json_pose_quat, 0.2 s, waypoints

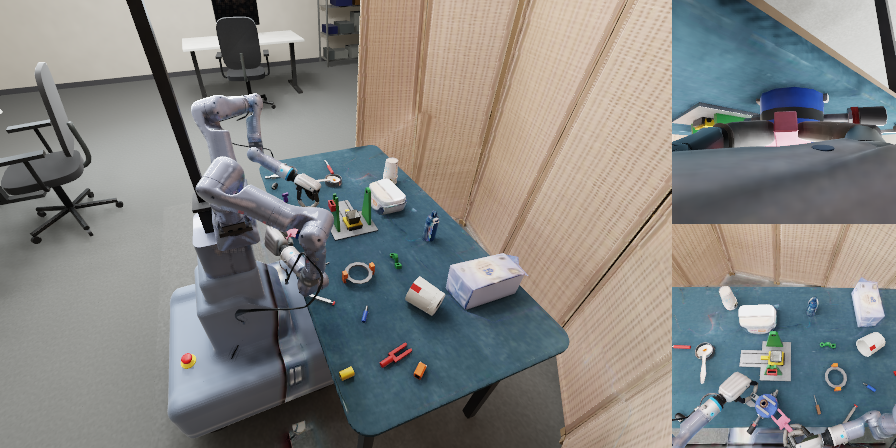R 163 -36 65, 56 54 -63, -69 73 0, 15, tips -6 111 104, -24 129 132, -28 82 82, -48 88 81, -64 89 70. L 278 112 73, -26 -43 -87, 85 -53 1, 20, tips -17 108 104, -2 127 134, 8 89 66, 27 85 67, 45 85 61. Camera 66 -923 873, 24 73 -65, 95 -32 -1
{"right": {"position": [0.163, -0.036, 0.065], "rotation": [0.400, -0.333, 0.839, 0.161], "gripper": 0.015, "thumb": [-0.006, 0.111, 0.104], "index": [-0.024, 0.129, 0.132], "middle": [-0.028, 0.082, 0.082], "ring": [-0.048, 0.088, 0.081], "little": [-0.064, 0.089, 0.070]}, "left": {"position": [0.278, 0.112, 0.073], "rotation": [0.128, 0.846, 0.466, -0.226], "gripper": 0.020, "thumb": [-0.017, 0.108, 0.104], "index": [-0.002, 0.127, 0.134], "middle": [0.008, 0.089, 0.066], "ring": [0.027, 0.085, 0.067], "little": [0.045, 0.085, 0.061]}}

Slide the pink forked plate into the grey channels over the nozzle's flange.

{"right": {"position": [0.168, -0.040, 0.075], "rotation": [0.349, -0.366, 0.849, 0.154], "gripper": 0.000}, "left": {"rotation": [0.128, 0.846, 0.467, -0.226], "gripper": 0.000}}
